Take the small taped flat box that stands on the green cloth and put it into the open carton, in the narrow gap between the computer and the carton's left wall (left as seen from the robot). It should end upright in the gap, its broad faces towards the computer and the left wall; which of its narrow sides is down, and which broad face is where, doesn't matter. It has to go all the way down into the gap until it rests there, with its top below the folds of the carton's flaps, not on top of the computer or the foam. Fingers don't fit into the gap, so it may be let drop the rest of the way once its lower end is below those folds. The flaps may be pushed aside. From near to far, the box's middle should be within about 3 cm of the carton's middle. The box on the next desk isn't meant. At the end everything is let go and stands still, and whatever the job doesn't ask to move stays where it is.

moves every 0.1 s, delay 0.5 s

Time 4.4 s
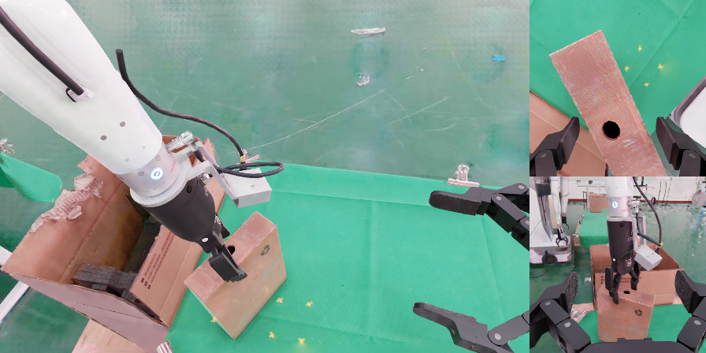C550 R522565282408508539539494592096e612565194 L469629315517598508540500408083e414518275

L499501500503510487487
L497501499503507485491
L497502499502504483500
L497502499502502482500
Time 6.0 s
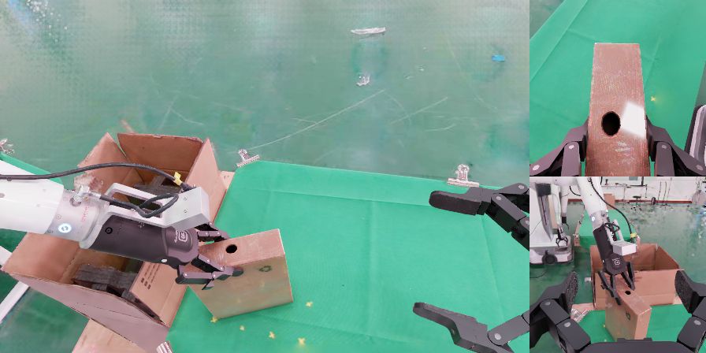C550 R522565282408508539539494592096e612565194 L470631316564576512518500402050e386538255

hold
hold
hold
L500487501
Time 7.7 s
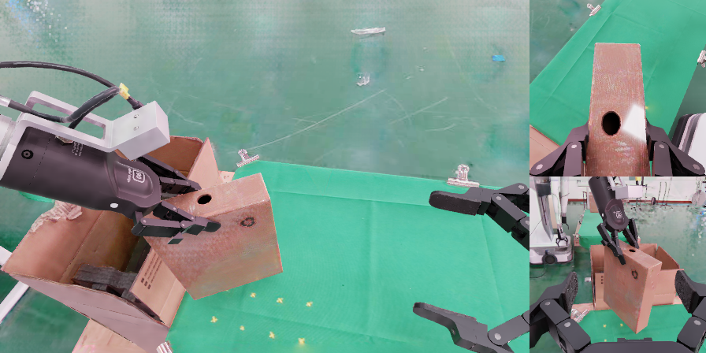C550 R522565282408508539539494592096e612565194 L466590318561577519532499405048e384520253

L471483517502490500490
L470488517501490500490
L469491517501490500490
L469493516501491500490e496493491
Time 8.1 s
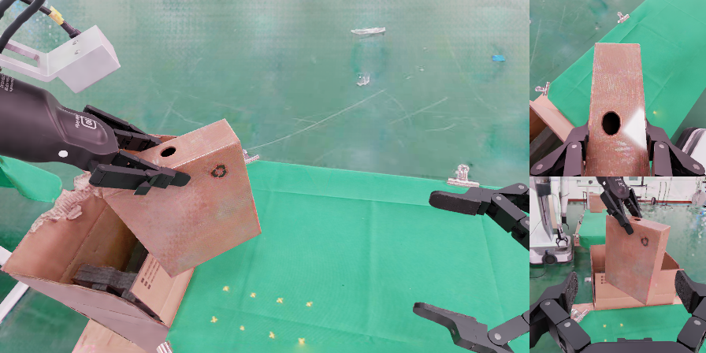C550 R522565282408508539539494592096e612565194 L457574326555577533549502413048e383514250

L469494516501491500490e495493490
L469493518502490499490
L469493519502490500490
L468498518502490500490
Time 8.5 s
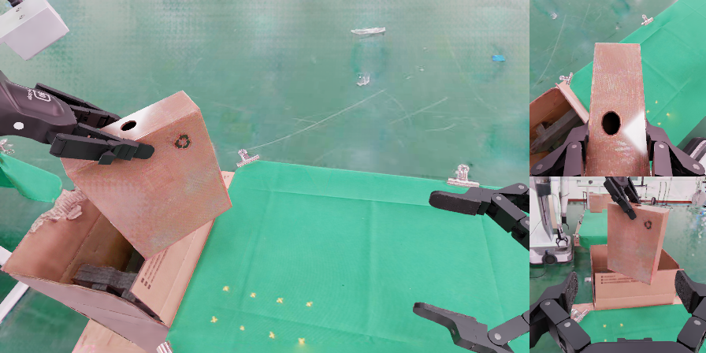C550 R522565282408508539539494592096e612565194 L444570332549577541561503421048e382512247

L469500518502490500490
L468501518501490500490
L468503518501490500490
L470504518502490500490
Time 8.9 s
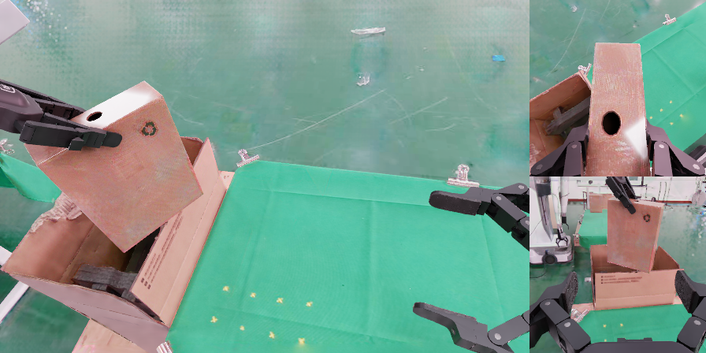C550 R522565282408508539539494592096e612565194 L430569338543577548571504430048e380510244

L470505517501490500490
L469509517501490501490e498500496
L470512517501489501490
L473509517502490500490
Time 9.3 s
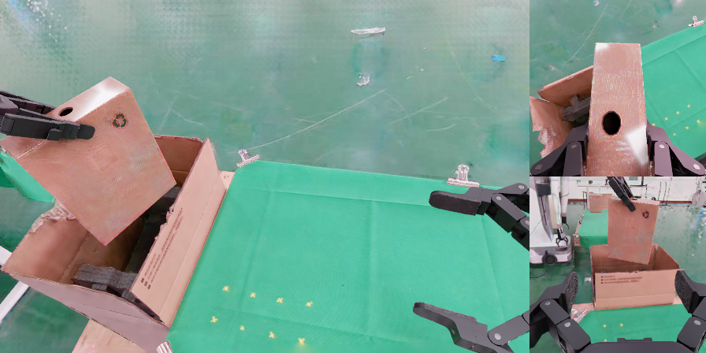C550 R522565282408508539539494592096e612565194 L416571344535577554580505440048e379511243

L475514516502492500490
L475521514501492500490
L475523513500492500490
L479525512501493501490
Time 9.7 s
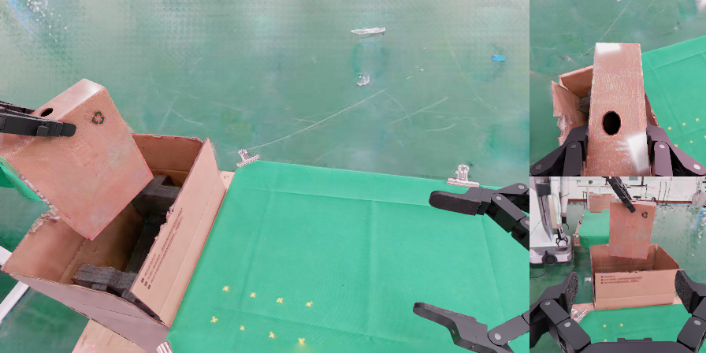C550 R522565282408508539539494592096e612565194 L403576349525577559588506454049e378512242

L482527511501494501490
L482528508500495500490
L483530508500495500490
L486530508501496500490
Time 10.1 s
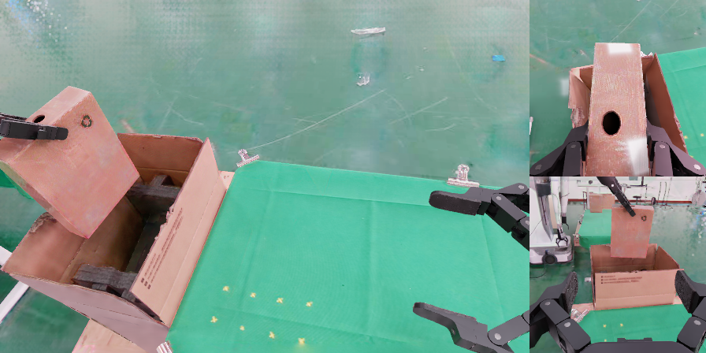C550 R522565282408508539539494592096e612565194 L393583355518576562593507464049e377515241

L489529506501497500490
L494518503
L496514503
L497513505501499499490
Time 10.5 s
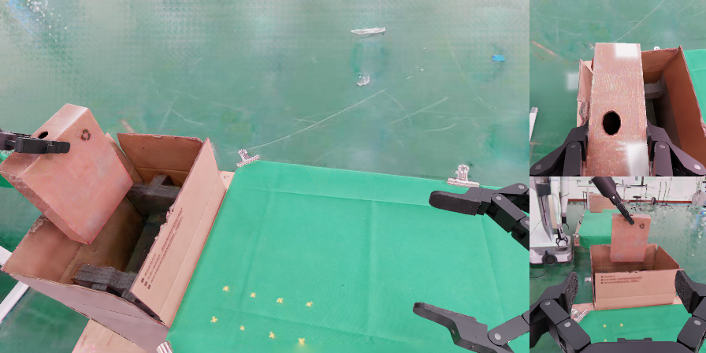C550 R522565282408508539539494592096e612565194 L385595358512576564596508472049e376519241

L496514504
L497511503
L498508503
L498506503501499500490
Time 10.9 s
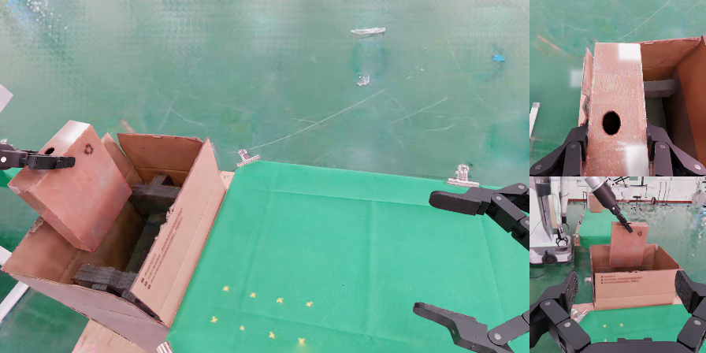C550 R522565282408508539539494592096e612565194 L382605359511576564596509474049e376522241

L499504504
L499504503
L499505503500499500490
L499504504
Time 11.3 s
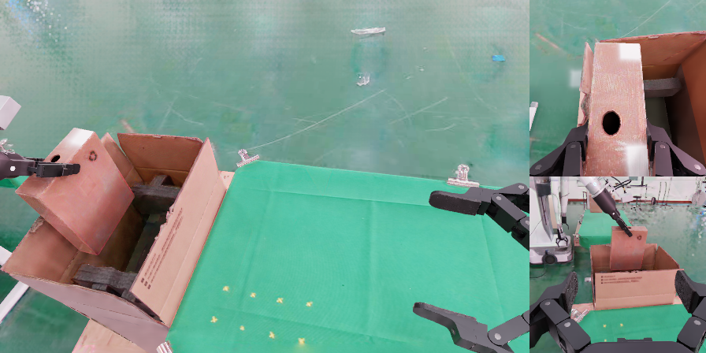C550 R522565282408508539539494592096e612565194 L380611360510576564597508475049e376524241

L500501504
L501498503
L502497503
L502497504
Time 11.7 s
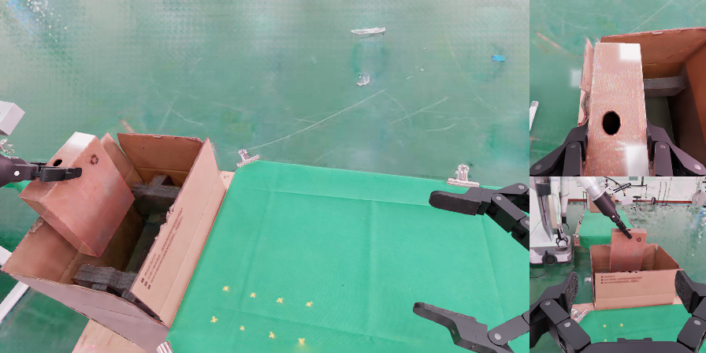C550 R522565282408508539539494592096e612565194 L379613360509576564597508477049e376525242

L502497503
L502497503
L502497502
L501498502
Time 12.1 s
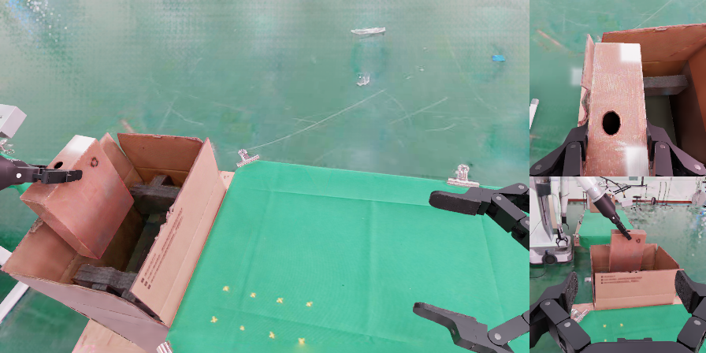C550 R522565282408508539539494592096e612565194 L378614360508577564597509477049e376525242

L501498502
hold
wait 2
L497512502
L495525504
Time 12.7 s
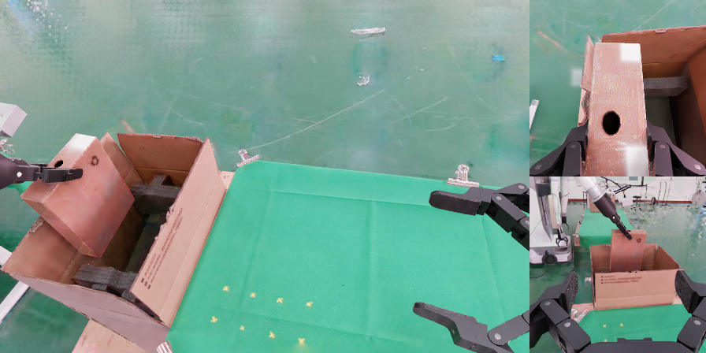C550 R522565282408508539539494592096e612565194 L379614360509576564597508477049e376525242

L494536502
L495539501
L497527500
L498528499
L498533502
L498528499
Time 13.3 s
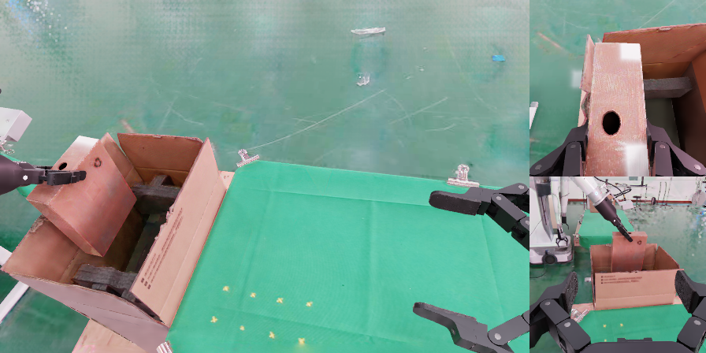C550 R522565282408508539539494592096e612565194 L377621362509576565597509476049e377528244

L499527497
L499527500
L499528498499500501490
L501518497
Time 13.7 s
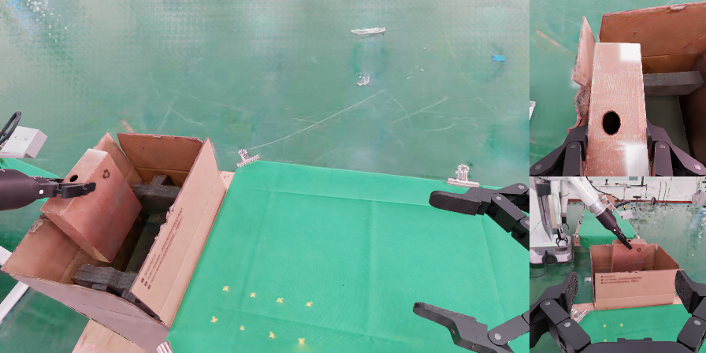C550 R522565282408508539539494592096e612565194 L376633364509575565597509476049e379533247

L501513499
L499513500
L499515498
L500513497
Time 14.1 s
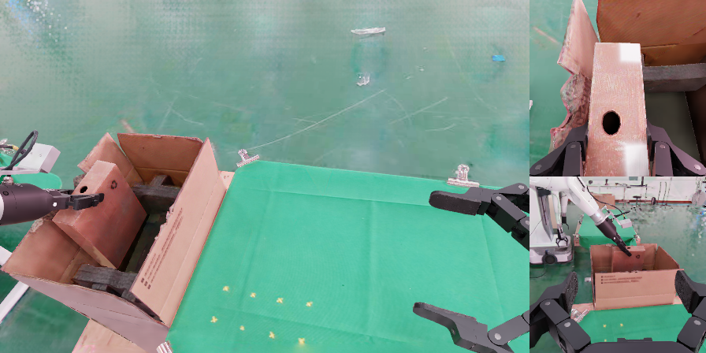C550 R522565282408508539539494592096e612565194 L375643363508576564597509476049e382539250

L500511498
L500509499
L500509498
L500509498
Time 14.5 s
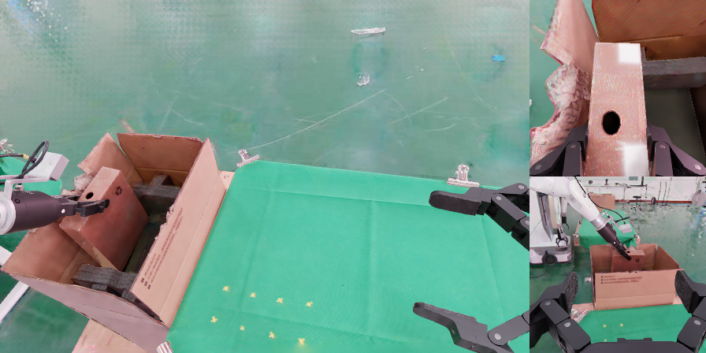C550 R522565282408508539539494592096e612565194 L375648364508576565597510476049e384543251

L500508498
L501506498
L501503498
L500502498
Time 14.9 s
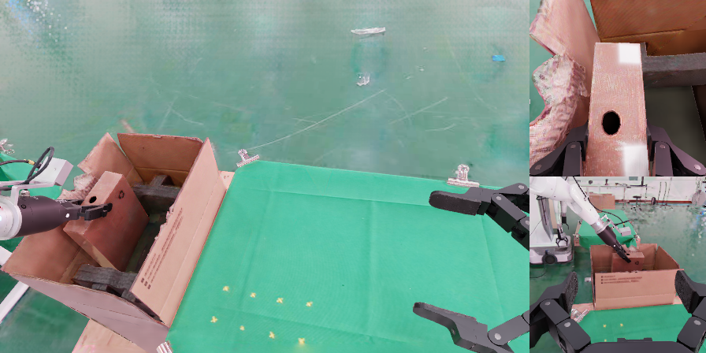C550 R522565282408508539539494592096e612565194 L375651364508576565597510476049e385546252

L500502498
L500501498
L500501498
L500502498
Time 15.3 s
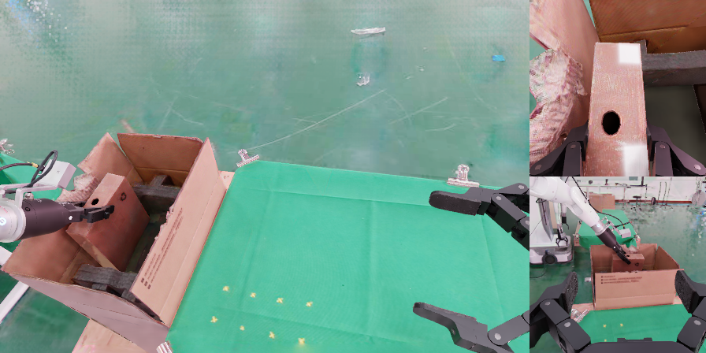C550 R522565282408508539539494592096e612565194 L375652364508576565597510476049e386547252

L500501498
hold
hold
hold
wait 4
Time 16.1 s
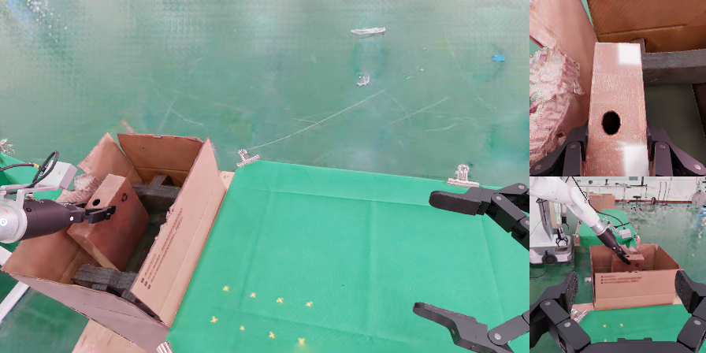C550 R522565282408508539539494592096e612565194 L376653364509576564597509476049e386547252

hold
L500500500501500500517
L500500500501500500517
L499500500500499500514
L500501500500500500505
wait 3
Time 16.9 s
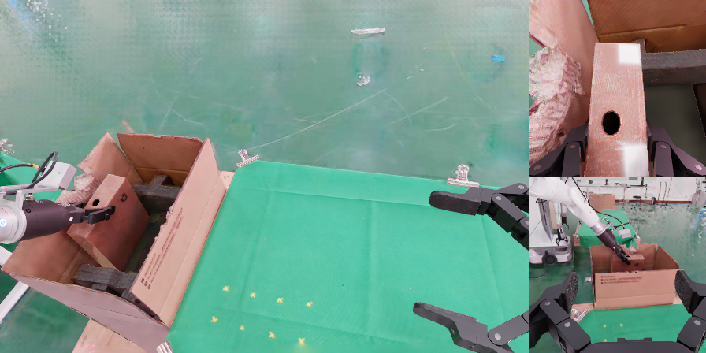C550 R522565282408508539539494592096e612565194 L375652363508576565597510476060e385547252

L502485495
L503469491
L497452489
L495445487
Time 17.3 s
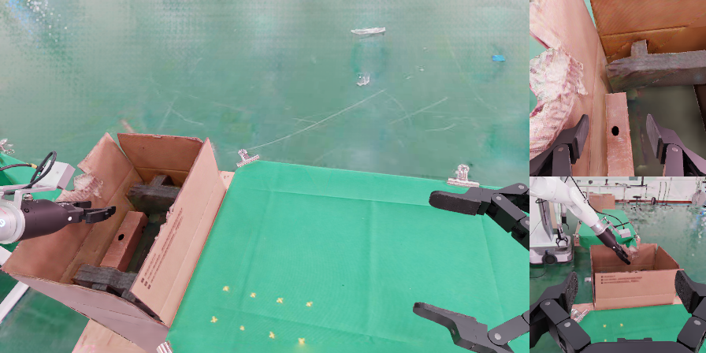C550 R522565282408508539539494592096e612565194 L375652364508576565597510477065e384546251

L498441486
L499442485
L501443483501500501531
L502445482501500501531
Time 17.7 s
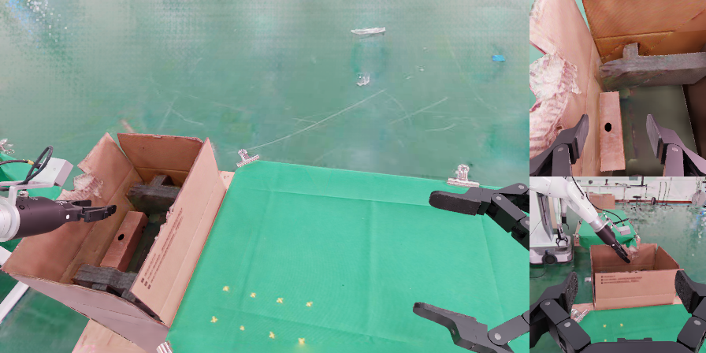C550 R522565282408508539539494592096e612565194 L378643359509576564597508477065e380538246

L499467490501501501521
L497488498501500500506
L498500498
hold
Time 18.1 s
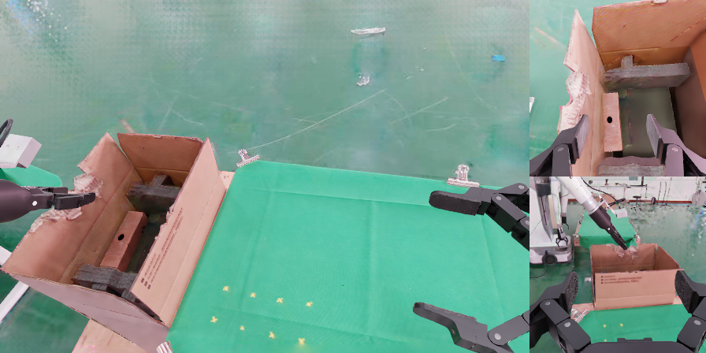C550 R522565282408508539539494592096e612565194 L380621352509576564597508477074e373528236

hold
hold
hold
hold
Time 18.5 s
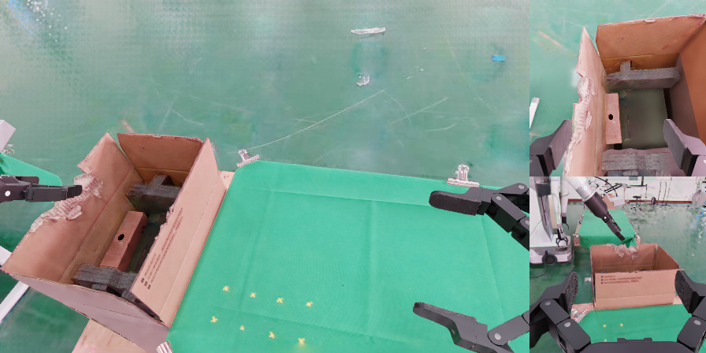C550 R522565282408508539539494592096e612565194 L380613350509576565597509477095e371526231

hold
hold
hold
hold
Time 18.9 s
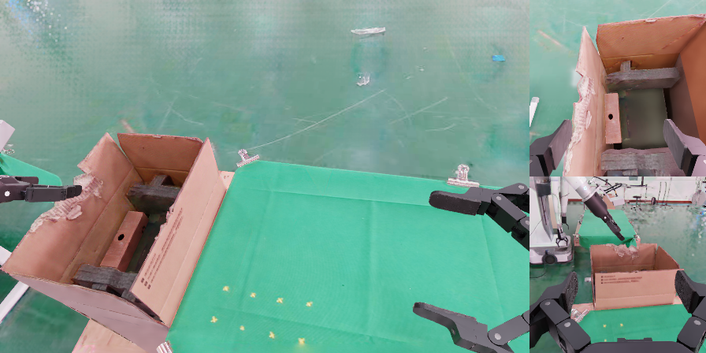C550 R522565282408508539539494592096e612565194 L380613350509576565597509477095e371526231

hold
hold
hold
hold
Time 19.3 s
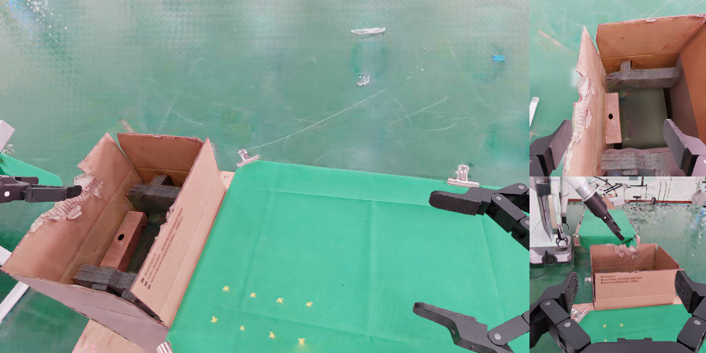C550 R522565282408508539539494592096e612565194 L380613350509576565597509477095e371526230

done
